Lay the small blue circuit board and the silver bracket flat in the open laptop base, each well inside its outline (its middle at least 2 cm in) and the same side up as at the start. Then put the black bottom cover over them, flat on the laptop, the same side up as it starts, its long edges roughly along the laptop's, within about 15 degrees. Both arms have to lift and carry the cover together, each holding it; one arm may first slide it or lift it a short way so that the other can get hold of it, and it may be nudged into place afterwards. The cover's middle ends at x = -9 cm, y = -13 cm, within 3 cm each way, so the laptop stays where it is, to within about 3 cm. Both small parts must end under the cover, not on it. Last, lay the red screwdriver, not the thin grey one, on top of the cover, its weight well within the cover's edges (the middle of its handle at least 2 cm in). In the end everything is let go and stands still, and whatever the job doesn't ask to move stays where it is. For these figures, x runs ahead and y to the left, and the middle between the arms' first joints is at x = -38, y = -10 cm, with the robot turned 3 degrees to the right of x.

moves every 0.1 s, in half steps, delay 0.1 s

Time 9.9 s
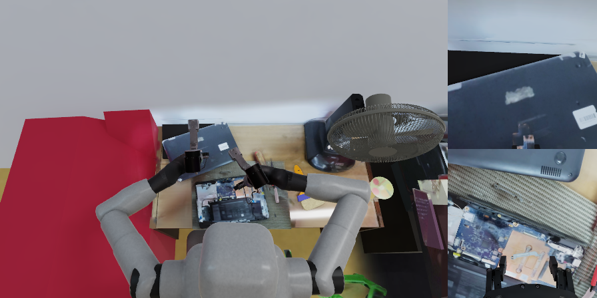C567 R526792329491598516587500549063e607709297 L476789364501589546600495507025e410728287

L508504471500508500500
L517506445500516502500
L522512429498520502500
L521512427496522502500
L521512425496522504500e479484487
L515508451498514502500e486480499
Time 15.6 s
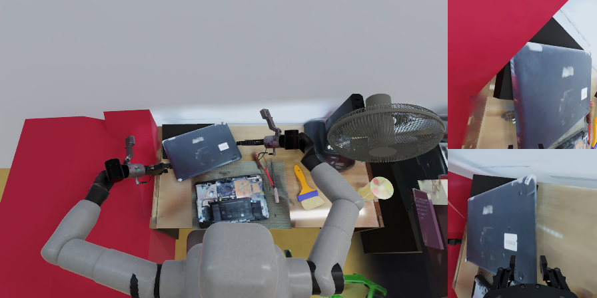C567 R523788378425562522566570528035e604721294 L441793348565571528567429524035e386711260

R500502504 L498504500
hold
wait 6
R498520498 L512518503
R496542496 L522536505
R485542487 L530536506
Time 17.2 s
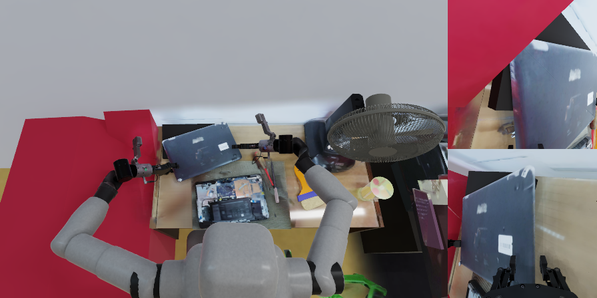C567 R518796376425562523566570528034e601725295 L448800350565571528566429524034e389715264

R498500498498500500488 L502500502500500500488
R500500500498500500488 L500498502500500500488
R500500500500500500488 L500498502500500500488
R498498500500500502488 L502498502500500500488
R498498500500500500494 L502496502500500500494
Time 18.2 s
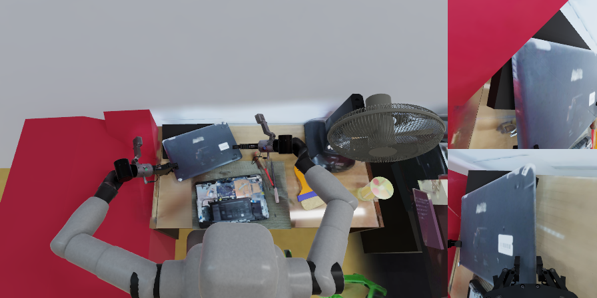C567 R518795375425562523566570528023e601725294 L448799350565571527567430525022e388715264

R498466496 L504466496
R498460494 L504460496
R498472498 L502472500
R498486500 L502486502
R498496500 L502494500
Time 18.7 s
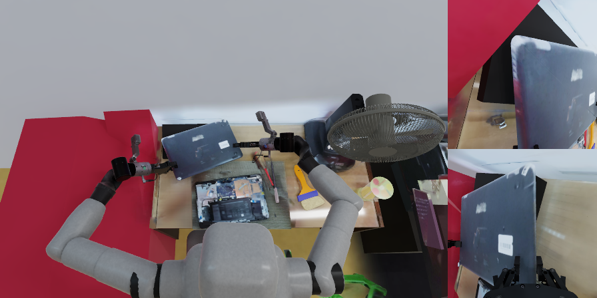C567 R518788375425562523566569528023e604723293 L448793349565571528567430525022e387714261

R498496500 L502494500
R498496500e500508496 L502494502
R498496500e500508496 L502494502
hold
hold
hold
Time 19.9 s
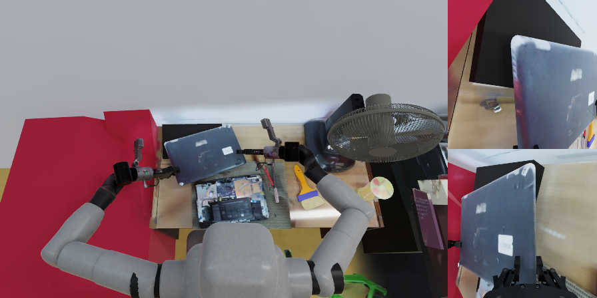C567 R523788365426562526567570525023e614723284 L452792342566571525567429522022e385711258

R523504446 L521504459
R523504446498504500500 L522504461498504500500
R528504438498506500500 L525504454498506500500
R532504428498506500500e540490437 L529504446500508500500
R523504446e527494452 L521504459
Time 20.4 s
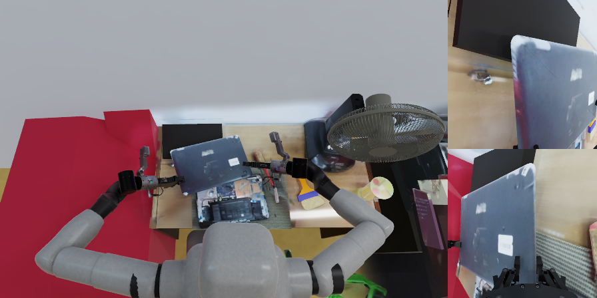C567 R530788350427562530568570522023e624720272 L458793331567571522569430518021e383709253

R523504446500504500500 L521506459498504500500e497502482
R526502438500506500500 L527504454498506500500e497502482
R532504428498506500500 L531506446498506498500
R523504444 L521504459
R521504445498504500500 L521504459500506500500
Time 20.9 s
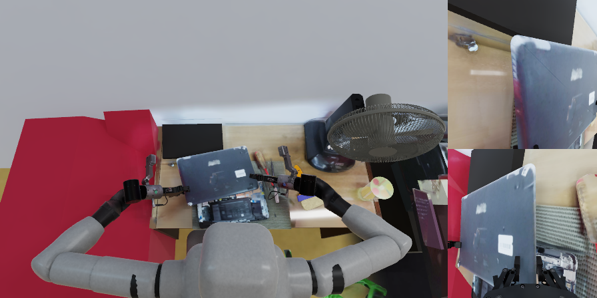C567 R537789336429562533569570519023e632715260 L464793320568571518569430515021e382708249

R526504436500506500500 L525504454500506500500
R529506426498506500500 L531504444498506500500
R521506445 L521504459
R521504447498502500500 L522504461500506500500
R526504436500504500500 L527504454500508500500
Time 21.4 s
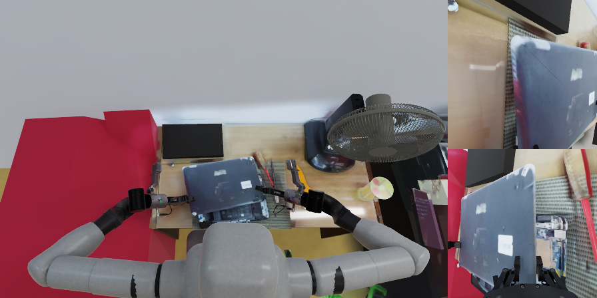C567 R543789323430562537570570516023e636706250 L469794310569571516570430512021e382706247

R529506424498506500500 L531504444498508498500
R521504445 L523504456
R521510445496504502500 L523508458498504500500
R524514438498506502500 L525512454498506500500
R515514453 L518510465
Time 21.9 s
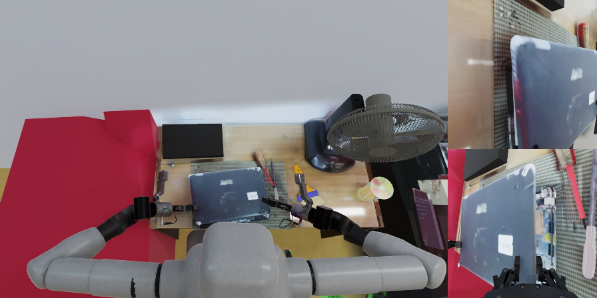C567 R549791309432561540570570512023e638697243 L475795300569571512571430508021e381705245

R506518476496500500500 L511514479
R503524486496500502500 L507518488498500502500
R505516488496500502514 L501512490496500502514
R508502496498500500509 L498500494498500500510
R512498499500500500506 L492498497500500500506
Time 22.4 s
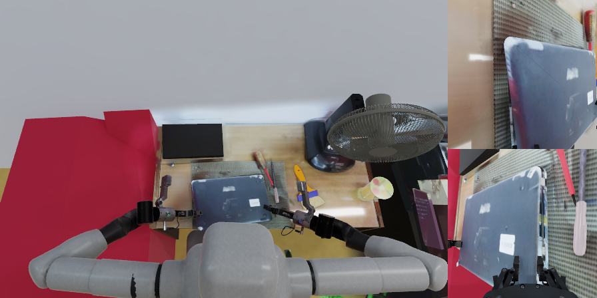C567 R551795304431561539569571510029e638696242 L477797296569572509572431509027e382706245

R514498503 L486500499
R520500505 L480502497
R522500505 L476502498
R526494506 L470500498
R530490506 L468496498
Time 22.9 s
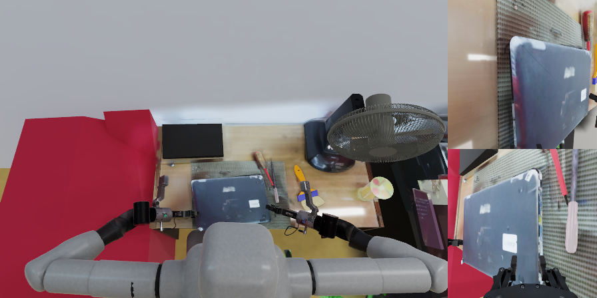C567 R555794304431561538569572510032e638693241 L473796295569571509571430508031e381702243

R530480506 L468486498
R528472506 L470478498
R522462507 L480466499
R516458505 L486462501
R508474503 L492476502
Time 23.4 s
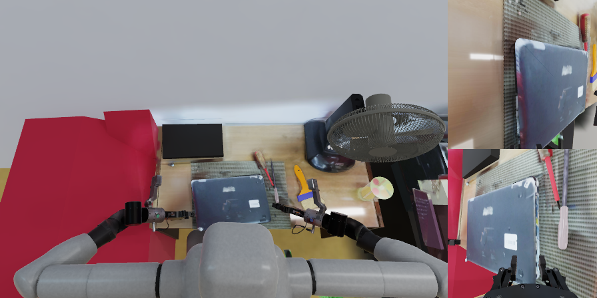C567 R560788305431561538569572510032e638687238 L468790294569572509571430509031e380697240

R504490504 L494494502
hold
hold
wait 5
R496504528507498488513
R492506557514496475513
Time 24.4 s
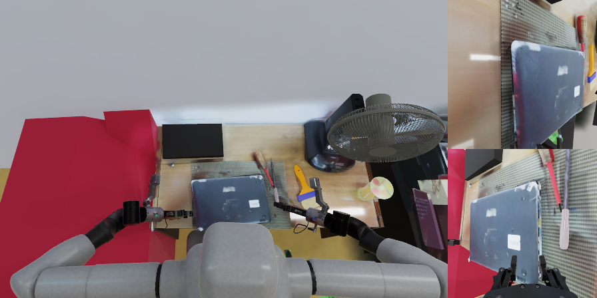C567 R562786307434564540572568511036e638686238 L467788294569572509572431509031e380695239

R480500571518494473509
R481500573520492475500
R483498551515494483500
R487502553513496481500
R488506563516494475500
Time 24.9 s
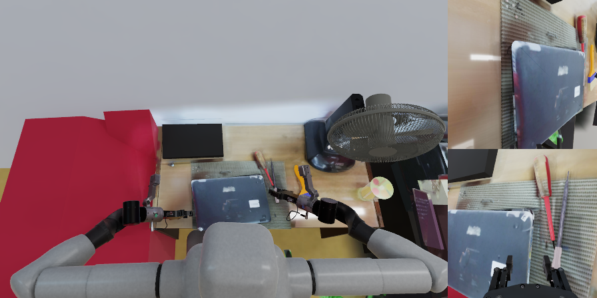C567 R559788322447572546585548522045e638696243 L467788294569572509572431509031e380695238

R485500551513496483500
R485500553513496481500
R488504565516494475500
R485500553515496483500
R487502549513496483500
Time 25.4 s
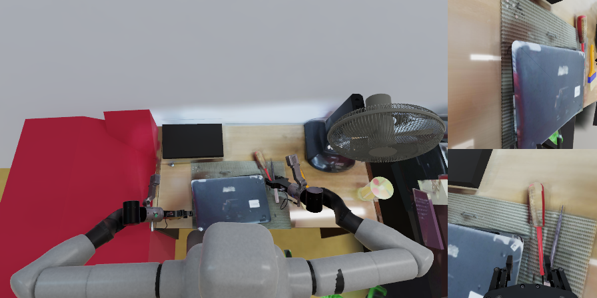C567 R557788335458574553591529531045e636705251 L467788294569572509572431509031e380695238

R489504553513496479500
R485500553513496481500
R490500531507498490500
R494502524505498492500
R498504526507498490500
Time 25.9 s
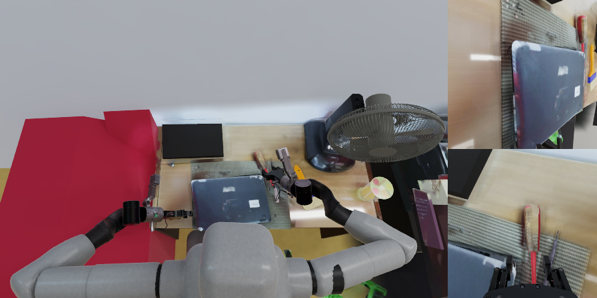C567 R555789346468574559593512535045e633714258 L467788294569572509572431509031e380695238

R494502524507498492500e489526513
R495504518505498492500e489524509
R497506514504500494500
R497504512502500494500
R497504514504498494500
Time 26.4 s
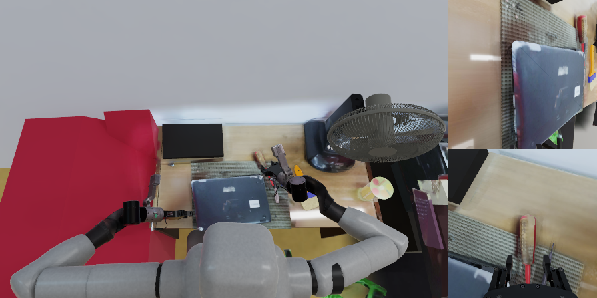C567 R554790351473574562593504537045e630718261 L467788294569572509572431509031e380695238

R497500518506498494500
R497502512
R496502506
hold
hold
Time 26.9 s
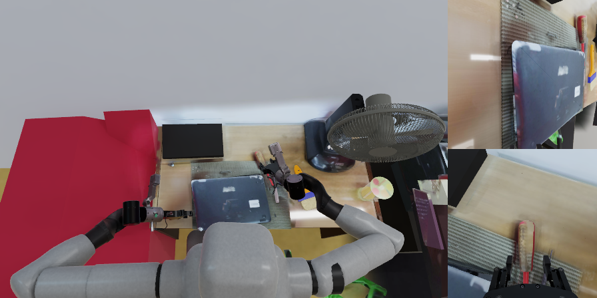C567 R553789354474573563593501538045e628721264 L467788294569572509572431509031e380695238

hold
R493522518500502498500
R486540535500504498500
R482546535
R486544531500502502500
R489536521
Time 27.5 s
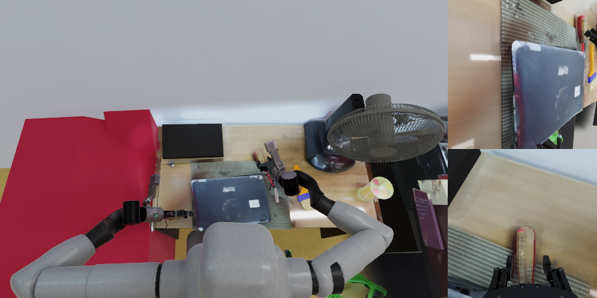C567 R551797360476573564593500536045e625725267 L467788294569572509572431509031e380695238

R493528512
R496516504500500500492
R498508500500500500492
R500504498498500500484
R500504498498500500484
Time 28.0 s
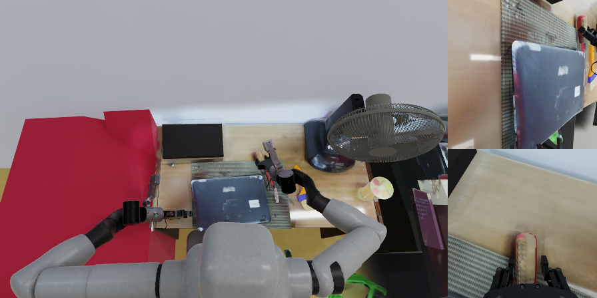C567 R550801362476573564593500536036e622728270 L467788294569572509572431509031e380695238

R500502498500500500484
R500500500500500500484
R500500500500500500492
R498502498500500500492
R494484500500500500492
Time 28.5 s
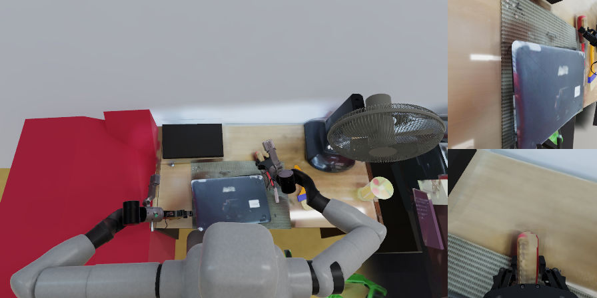C567 R550801362476573564593500536031e622727270 L467788294569572509572431509031e380695238

R492468500
R490442501
R494428496
R494450498
R498480502e502504494
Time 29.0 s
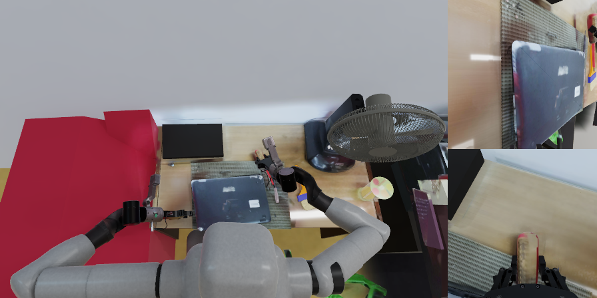C567 R548791361476574563593500536031e623725270 L467788294569572509572431509031e380695238

Re498508494
hold
R496500498
hold
hold
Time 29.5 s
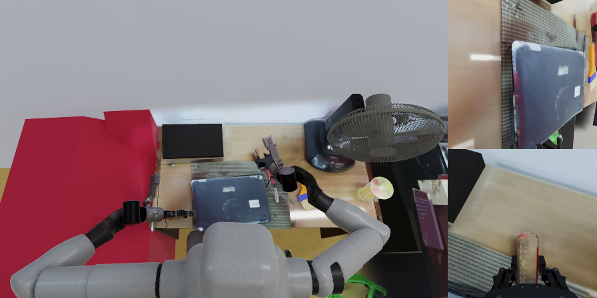C567 R548790361476573564593500536031e624726269 L467788294569572509572431509031e380695238

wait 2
R487500477
R473500456
R462502440
R462504434498496500490
R464504436
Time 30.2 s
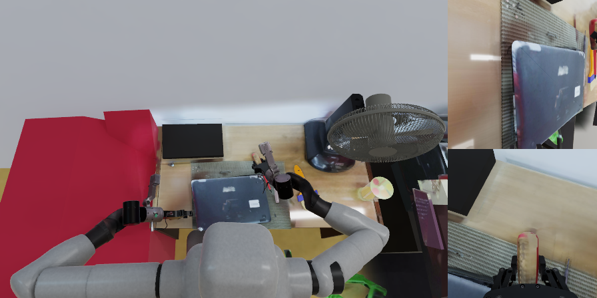C567 R541789351476573564593499536031e624727267 L467788294569572509572431509031e380695238

R466502438
R464502436500496502490
R460502438
R462506436e489526485
R460506434498496500490e487532485
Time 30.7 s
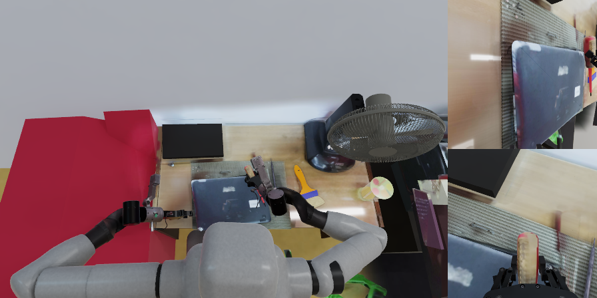C567 R534789338474573564592499538031e623730264 L467788294569572509572431509031e380695238

R471506454
R482510469
R484514473
R487520477
R493520488
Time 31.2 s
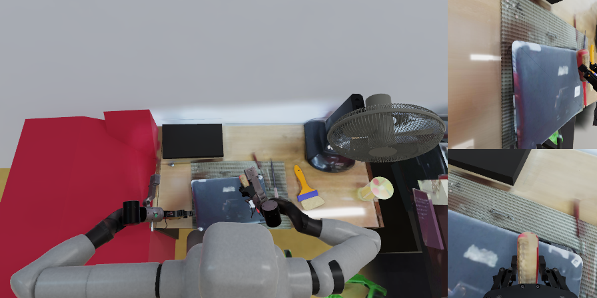C567 R528791329473573563592500540031e621735262 L467788294569572509572431509031e380695238

R500514496
R498508496
R500504498500500500518
R500502498500500500518
R500500500500500500514
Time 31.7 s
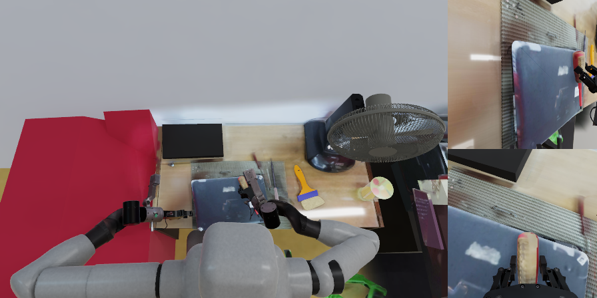C567 R527793328473573563592500540045e620735262 L467788294569572509572431509031e380695238

R502496500
R502470500
R502446502
R514426531
R527420554
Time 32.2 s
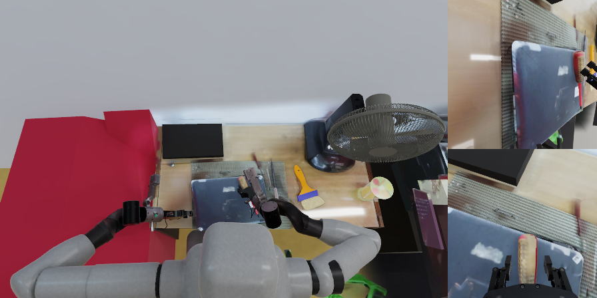C567 R528787328473574562592500540048e621734263 L467788294569572509572431509031e380695238

R523444547
R507476522
hold
hold
hold
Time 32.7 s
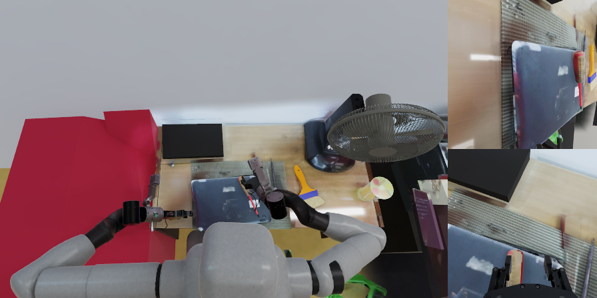C567 R531778334473573563592500540048e623730265 L467788294569572509572431509031e380695238

hold
hold
hold
hold
hold
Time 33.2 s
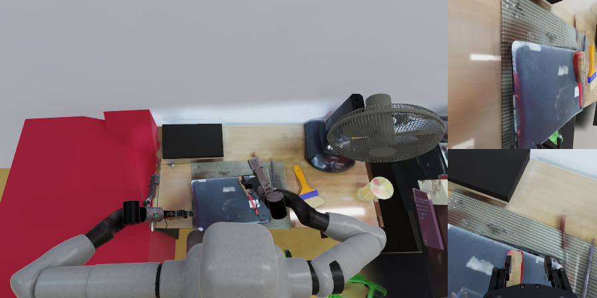C567 R531778334473573563592500540048e623730265 L467788294569572509572431509031e380695238

hold
hold
hold
hold
hold
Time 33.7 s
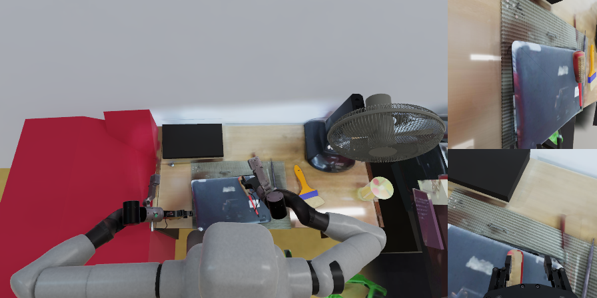C567 R531778334473573563592500540048e623730265 L467788294569572509572431509031e380695238

done
